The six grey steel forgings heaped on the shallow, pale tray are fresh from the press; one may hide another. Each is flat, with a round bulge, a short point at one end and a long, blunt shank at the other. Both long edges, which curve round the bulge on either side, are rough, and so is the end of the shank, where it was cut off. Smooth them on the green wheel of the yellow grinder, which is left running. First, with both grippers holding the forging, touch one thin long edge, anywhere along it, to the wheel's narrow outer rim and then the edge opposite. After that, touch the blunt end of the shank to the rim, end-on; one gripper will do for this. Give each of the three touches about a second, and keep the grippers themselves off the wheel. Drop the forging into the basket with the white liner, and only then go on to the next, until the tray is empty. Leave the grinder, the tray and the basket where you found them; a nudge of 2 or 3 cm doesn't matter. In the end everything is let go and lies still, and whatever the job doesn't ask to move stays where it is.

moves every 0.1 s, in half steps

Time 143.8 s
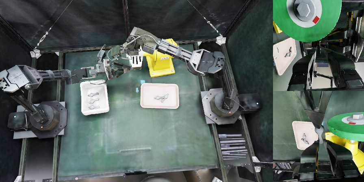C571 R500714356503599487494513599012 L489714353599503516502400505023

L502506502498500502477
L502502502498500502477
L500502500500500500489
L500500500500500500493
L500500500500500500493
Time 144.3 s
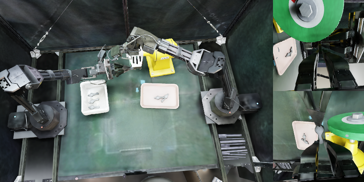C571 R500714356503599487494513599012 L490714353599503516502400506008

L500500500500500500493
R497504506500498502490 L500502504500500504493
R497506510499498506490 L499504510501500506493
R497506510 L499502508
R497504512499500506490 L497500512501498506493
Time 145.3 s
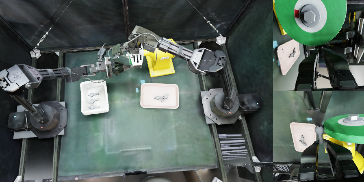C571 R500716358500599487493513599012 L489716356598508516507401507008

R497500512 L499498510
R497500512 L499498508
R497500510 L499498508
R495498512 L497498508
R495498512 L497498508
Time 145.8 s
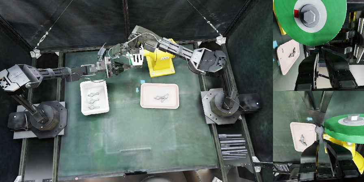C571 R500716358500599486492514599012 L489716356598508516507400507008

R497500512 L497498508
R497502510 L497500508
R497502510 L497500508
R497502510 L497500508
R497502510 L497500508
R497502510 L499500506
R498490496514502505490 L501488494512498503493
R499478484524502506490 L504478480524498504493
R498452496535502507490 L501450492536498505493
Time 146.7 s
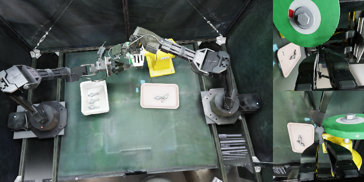C571 R500714359497600495491505600012 L490713357598508518509400497008

R497432506539502508490 L498430504540500506493
R493430528543502508490 L494428526541502508493
R489430549545502508490 L492430545545502508493
R487444555545500510490 L489444549545502508493
R487456553545500508490 L490454547546500506493
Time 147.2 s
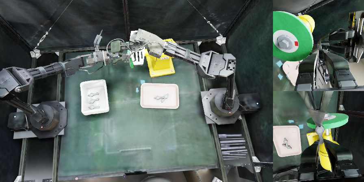C571 R498702367492596526492473596012 L488701365598508520514407468008

R490468543545500508490 L492468539548500506493
R493480535545502508490 L495478534546502506493
R495488528545502508490 L498486526545502508493
R496496524545502508490 L498492522545502508493
R496498520545502508490 L500496518545502508493
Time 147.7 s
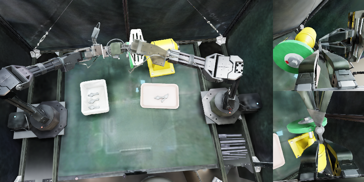C571 R496698375486582556495443582012 L486697372597506522519424438008

R497502516545500508490 L501498514544502506493
R499502516545500508490 L501498512544502506493
R497502514545500508490 L501500512544502506493
R497504514546498506490 L501500512544502506493
R497506514546498506490 L501502510544502506493
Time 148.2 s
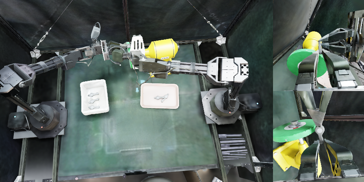C571 R496699379482558579500419559012 L486699376597504524523450417008

R499508510546498506490 L501506508542500506493
R499510506546500506490 L502508504542502506493
R498510502532498503490 L500506502528502505493
R498516502518498500490 L500512500514500501493
R496520504510498499490 L500516500
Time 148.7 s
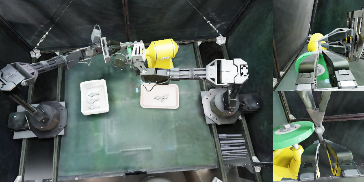C571 R496699380479538590503408540012 L486699377597501524523471407008

R496522502506500499490 L500518500
R496518498 L498516498
R496516498 L498512496
R496514498 L498510496
R496514498 L498512496
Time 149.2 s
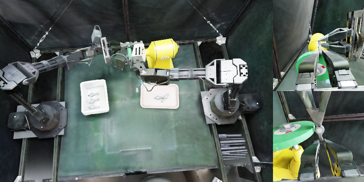C571 R496700381479537590503408539012 L486700377597501524523471407008

R496514498 L498512496
R498514498 L499510494
R496508498 L501506494
R498508498 L501504494
R500508498 L500502496
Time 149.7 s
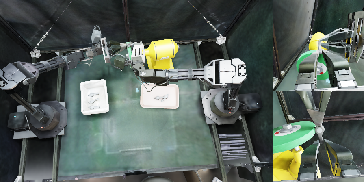C571 R496701381479536591503407537012 L486701377597501524524471407008

R500508498 L501504494
R500508498 L501504494
R498508498
R500506498
R500506498
R500494500 L500490498
R500484502 L502478500
R500476502500500500514 L502476502
R500476502500500500513 L502470504
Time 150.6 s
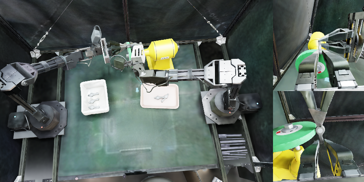C571 R496701380480537591501407538018 L486700376597503523523470408008

R505468486500500502511 L501470506
R507458468 L499472512
R517456443496500504500 L495466512501502508493
R525456426492500503500 L493460505496504520493
R526462436490500503500 L491456509500504520493
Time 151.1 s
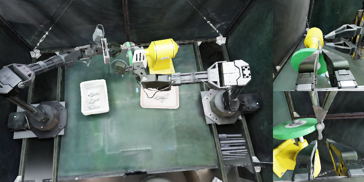C571 R498699371481541589500409542024 L486700373597514518522468408008

R535480443488500501500 L489454511504500520493
R545494444486500501500 L489454509506498523493
R554500441484500501500 L492450503506498523493
R552510438482500502500 L494448499508496523493
R553516443480500502500 L499450492508496523493
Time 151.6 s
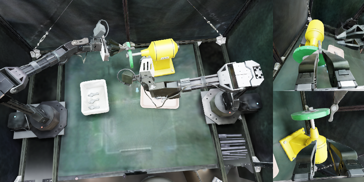C571 R507703358482552584498415552024 L484697371592535518529470409008

R553522447480502500500 L499450490510496525493
R555526449482502500500 L499452490510496525493
R555532451482502500500 L499454492510496525493
R553534451482500500500 L499456494510496523493
R552536455480500500500 L500458496510494523493
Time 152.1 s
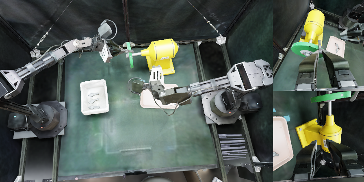C571 R519712347485563576497423563024 L484695366581555519536478410008

R552542459480500500500 L502458496508494523493
R550544460480500500500 L502460496508494523493
R549548464478500500500 L504462496508492527493
R549550466476500500500 L506468497507488531493
R534534477482500500500 L510474501506492523493
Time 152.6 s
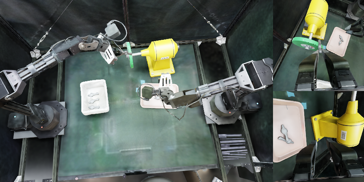C571 R530724339487575565496434575024 L484693362565572524545488412008

R528530482480500498500 L512474501508488523493
R528532482476502498500 L512476501510482527493
R528530484472502497500 L514478497511476529493
R527528488472502497500 L519480492513476529493
R521520492470502497500 L517482493516472528493
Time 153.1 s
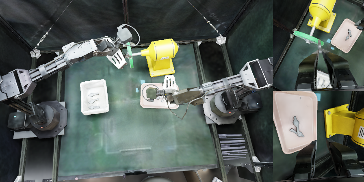C571 R535731335490585552495447585024 L486694359544583533557502418008

R517516492470502495500 L514482495518470526493
R512512495470502495500 L516482495522468522493
R511510495470502497500 L516484495522468518493
R509508493470502497500 L516486497525466516493
R507506495472502497500 L516488499525466514493
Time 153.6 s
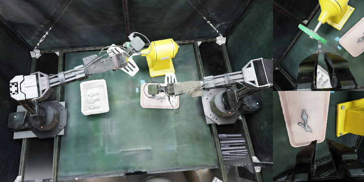C571 R540736333496595531493469595024 L489696355513584553573528437008

R505506492470502497500 L514490503525466510493
R503504494470502499500 L514490505528466507493
R501502494470502499500 L511486507524470502493
R497502494472504499500 L511486509522474500493
R497502494472504499500 L507484511518480498493
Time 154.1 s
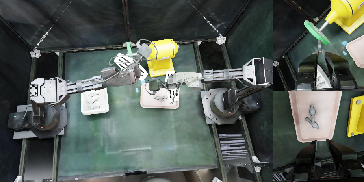C571 R543738331501600510494491599024 L491699354494574566580543459008

R499506494470502497500 L507482511514484495493
R494502499480502500500 L507480511512486495493
R492498501490502501500 L507480511512486495493
R488494501 L503482510511490493493
R488492501 L503482512507494493493
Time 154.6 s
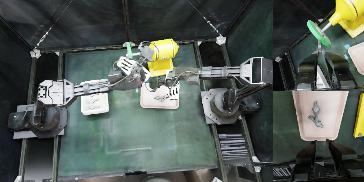C571 R544740331503600499497501600024 L491699354487570571582547468008

R488492501 L500486518505496492493
R488492503 L498490520503496492493
R492496501 L498488520503496492493
R496498502 L496488520503496494493
L494490522503496494493
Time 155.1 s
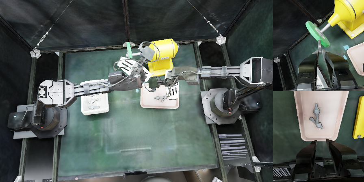C571 R542739331502600499495502600024 L492700354488570571583546468008

L494490524503496494493
L492488523503496494493
L492484525503494494493
L489484527505494494493
L489482529505494494493
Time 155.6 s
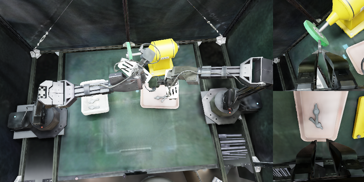C571 R542739331502600499496502600024 L493701353489570571582546467008

L489480529505494494493
L487482529503494494493
L489482527503494494493
L489482527503494494493
L487482527502494496493
L490484525502494496493
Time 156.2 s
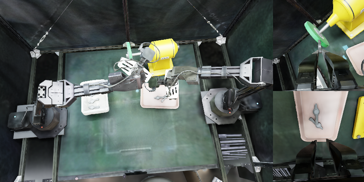C571 R542739331502600499496501600024 L493700354490569571583546467008

L490488521502494496493
L490492519502494498493
L490490519502494498493
L488482503497492494493
L487472489491490491493
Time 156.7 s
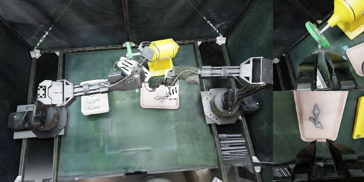C571 R542739331502600499496501600024 L492700354489570571584545469008

L468480473482484482493
L454490456476480476493
L443504443474482474493
L441518438474488478493
L453520445478492482493
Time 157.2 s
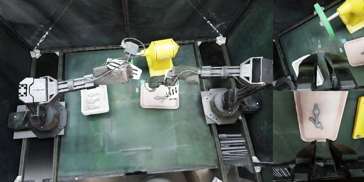C571 R542739331502600499496501600024 L480700348491582557594526477008

L450524449480492482493
L445530447478490482493
L452526451479492484493
L450528451477490484493
L444534449477490484493
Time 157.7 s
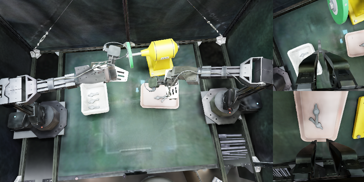C571 R542739331502600499496501600024 L468705341497590543598510484008

L452532453479492484493
R486506497500500500509 L450532453479492484493
R472514495500500498509 L446536449477490484493
R464514495500500500505 L452534453479490486493
R465512493 L452538453477490486493
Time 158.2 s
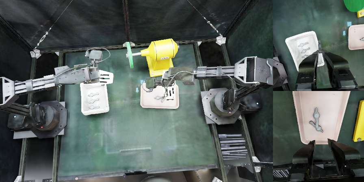C571 R539741331503600498496502600032 L455710334506595530600495494008

R467512493502498500500 L450544449475490484493
R470510493 L456540454477492486493
R475510492500500498500 L462550456477490486493
R474508494 L464564459475490484493
R478506496 L469562463477490486493
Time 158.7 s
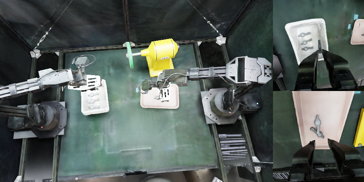C571 R534744330505600498496502600032 L444719327517597517598481506008

R480506494500500500500 L481570470475490486493
R482508494 L490582475473490483493
R485504493 L498566480479492488493
R484504495502498500500 L501558484486498495493
R484504495502500498500 L508556483492504499493
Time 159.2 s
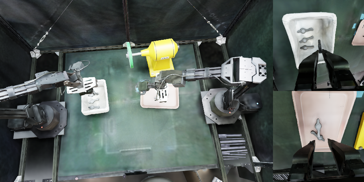C571 R532746329507600499496502600032 L441731326526596508595473517008

R484506495 L505544484494504501493
R484508495500500498500 L505528486496504504493
R484508495 L505518486496504504516
R484510495500498498500 L503516486495504506516
R484508495 L505500484496504504513
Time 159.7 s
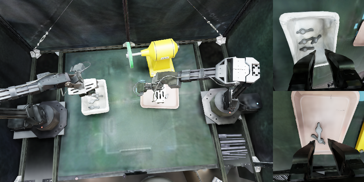C571 R530749329510600499496502600032 L441734326527596507595472517022

R486508495500500498500 L505486484496506504500
R488504495 L507484489496504504500
R490500495 L511476491
R492498497 L513474493
R492498495 L513474493
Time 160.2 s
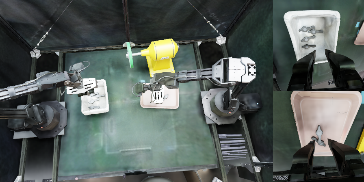C571 R529751329511599498496502600032 L440731325524597506595475517023

R492498495 L513476493
R490498495 L513478493
R490498497502500500500 L513478493
R490498497 L513478493
R492498495 L513482493
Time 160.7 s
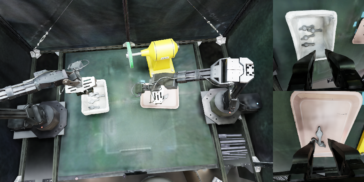C571 R529752329512599499496502600032 L440727325524597506595475517023

R494496495 L513488493
R492494497 L515492493
R492494497 L515494493
R494496497 L515496493
R496496496 L509498495
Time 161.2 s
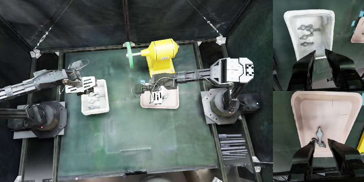C571 R528752329512599499496501600032 L441726324525597506595475516023

R496496498 L506500497
R498496500
hold
hold
hold
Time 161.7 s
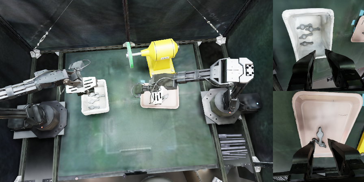C571 R528752328512599499496501600032 L442726324525597505595475516023

hold
hold
hold
hold
hold
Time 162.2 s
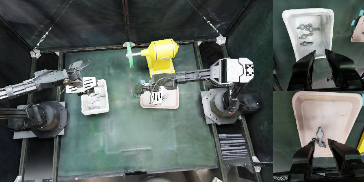C571 R528752328512599499496501600032 L442726324525597505595475516023

hold
hold
hold
hold
hold
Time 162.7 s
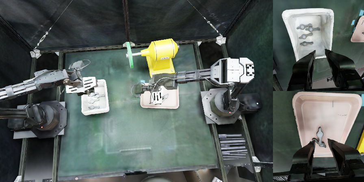C571 R528751328511599499496501600032 L442726324525597505595475516023

hold
hold
hold
hold
hold
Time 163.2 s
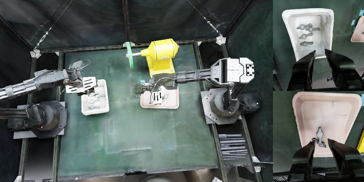C571 R528751328511599499496501600032 L442726324525597505595475516023

hold
hold
hold
hold
hold
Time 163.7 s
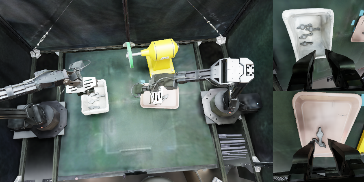C571 R528751328511599499496501600032 L442726324525597505595475516023

hold
hold
hold
hold
hold
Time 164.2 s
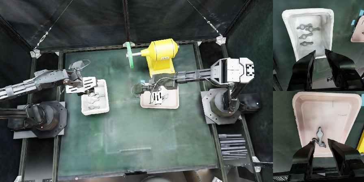C571 R528751328511599499496501600032 L442726324525597505595475516023

hold
hold
hold
hold
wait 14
R504496500498496500485
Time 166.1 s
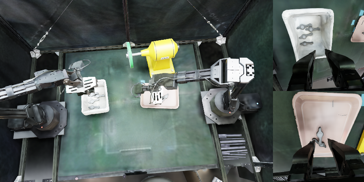C571 R528751328511599499496501600029 L442726324525597505595475516023

R510490501496496500485
R514490501494494499491
R514490503494494499500
R516490505494494499500
R518490506494494497500
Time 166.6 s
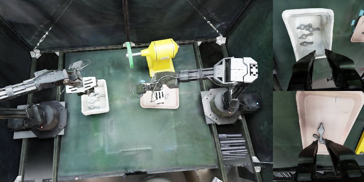C571 R530749328511599496491505599018 L442726324525597505595475516023

R516492503494494499500
R518494504494494499500
R518498506494494499500
R518500506494494499500
R518506506494494499500
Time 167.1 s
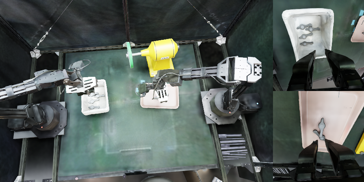C571 R533748328512599492486510599018 L442726324525597505595475516023

R516510503494494499500
R510508505
R504504502
R502502504
hold
